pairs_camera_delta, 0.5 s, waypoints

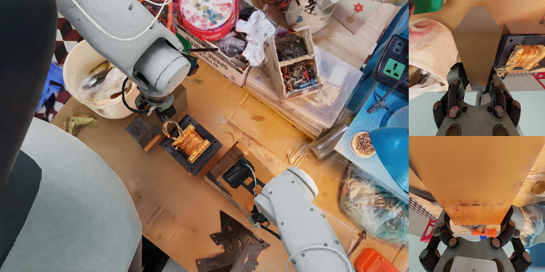R 157 163 993, 2 21 98, 72 -68 13, 119. L -113 -60 979, -12 29 95, 74 66 -11, 43. Camera 1099, 0 -21 -98

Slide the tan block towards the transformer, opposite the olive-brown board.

R: position x=+4 y=-3 z=-2 rotation rx=+0.4 ry=+0.4 rz=+0.0 grip=+2 | L: position x=+0 y=+0 z=+0 rotation rx=+0.1 ry=+0.0 rz=+0.0 grip=-43
